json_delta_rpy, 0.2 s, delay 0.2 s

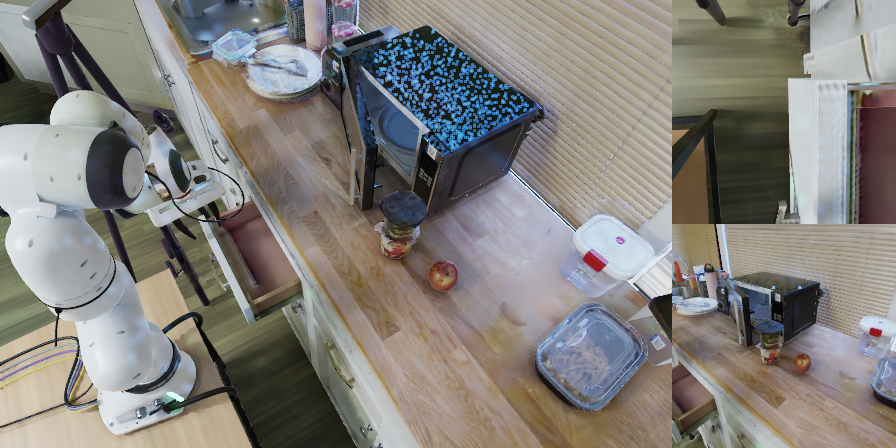R 236 309 -46, 11 -18 -98, 99 -4 12, 71. Camera 178 -485 983, 30 49 -82, 85 -53 0

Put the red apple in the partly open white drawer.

{"arm": {"position": {"x": 18.6, "y": -16.6, "z": 43.1}, "rotation": {"roll": 0.1, "pitch": -0.7, "yaw": -2.7}, "grip": 0.91}}
